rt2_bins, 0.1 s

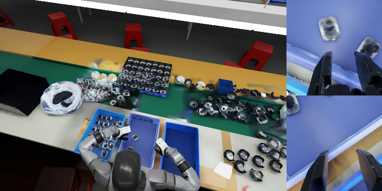R 222 -162 93, 43 46 -78, 73 -69 -1, 37. L 288 58 90, 10 -55 -83, -98 -21 2, 29. Camera -130 -46 1120, 62 0 -79, 5 -100 3

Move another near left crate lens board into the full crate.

0 128 123 128 130 127 124 135 131 124 128 132 129 133 162
